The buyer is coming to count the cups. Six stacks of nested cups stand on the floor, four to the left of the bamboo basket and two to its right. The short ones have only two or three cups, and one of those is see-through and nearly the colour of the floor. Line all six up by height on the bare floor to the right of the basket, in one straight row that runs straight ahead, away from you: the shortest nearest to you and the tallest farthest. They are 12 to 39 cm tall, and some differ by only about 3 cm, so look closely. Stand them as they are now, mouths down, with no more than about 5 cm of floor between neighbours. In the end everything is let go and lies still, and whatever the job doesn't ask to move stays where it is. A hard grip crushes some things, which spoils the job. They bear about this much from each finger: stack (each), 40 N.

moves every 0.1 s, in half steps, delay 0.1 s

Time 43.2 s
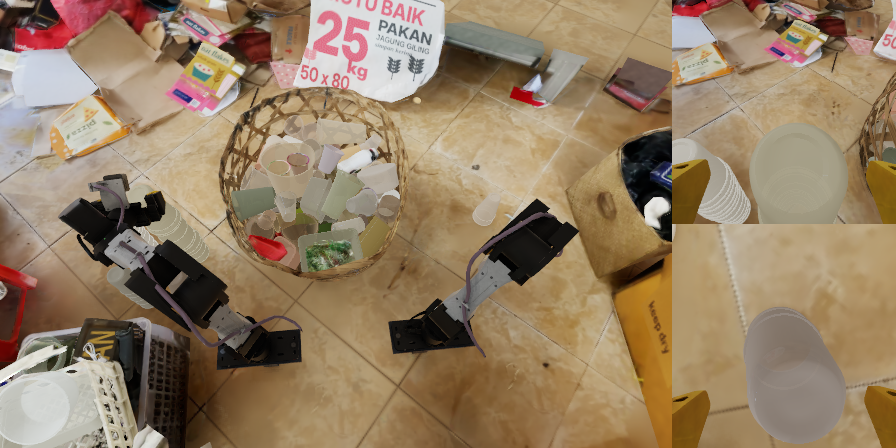C562 R625766357522595520566500425094 L370698375485544589599500516094

R505536503 L508544515
R507526504 L506532514
R508514506 L505520512
R509508509 L505514512
R509500509504498497495 L506510510497498496495
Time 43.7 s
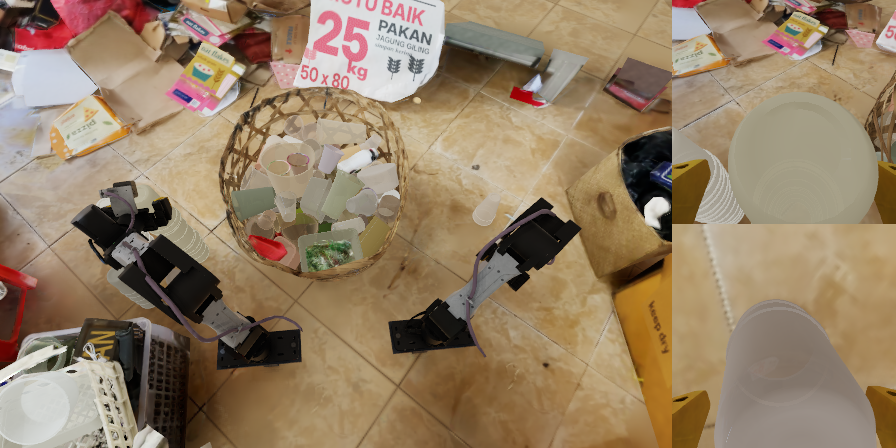C562 R625774355521596518565500424094 L371706376486544588599499516094

R509496509504498497495 L506506510499498497495
R509496509501498498490 L505504507499498497490
R505496507501496498490 L505504507497496496490
R507496508501496498490 L505502507497496496490
R505496507501496498490 L505502507497498496490
